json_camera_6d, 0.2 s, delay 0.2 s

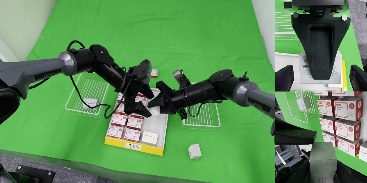R 50 51 600, -80 30 51, 57 64 51, 24. L 39 39 592, 70 58 42, -18 71 -68, 71. Camera 689, 0 -52 -85
{"right": {"position": [0.050, 0.051, 0.600], "rotation": [0.175, -0.702, 0.690, 0.571, 0.644, 0.509], "gripper": 0.024}, "left": {"position": [0.039, 0.039, 0.592], "rotation": [0.690, -0.402, -0.602, -0.179, 0.710, -0.681], "gripper": 0.071}}

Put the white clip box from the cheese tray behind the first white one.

{"right": {"position": [0.050, 0.051, 0.601], "rotation": [0.175, -0.702, 0.690, 0.571, 0.644, 0.509], "gripper": 0.013}, "left": {"position": [0.039, 0.040, 0.592], "rotation": [0.695, -0.399, -0.598, -0.178, 0.710, -0.681], "gripper": 0.043}}
